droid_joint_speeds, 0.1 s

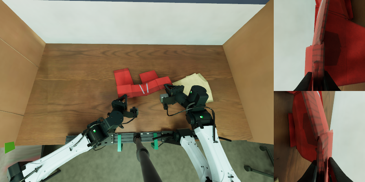R joints 4 46 32 -18 -26 -95, 277 -164 214, 75 43 -51, 51 11 85, 13. L joints -59 42 22 -4 -32 67, 224 69 202, 87 -34 -37, -39 1 -92, 12. Camera 65 30 785, 32 -4 -95, -3 -100 4

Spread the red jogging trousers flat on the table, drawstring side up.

[0.00, 0.12, 0.23, -1.02, 0.07, -0.14, 1.00, -0.22, 0.04, 0.17, -0.87, 0.19, -0.77, 1.00]
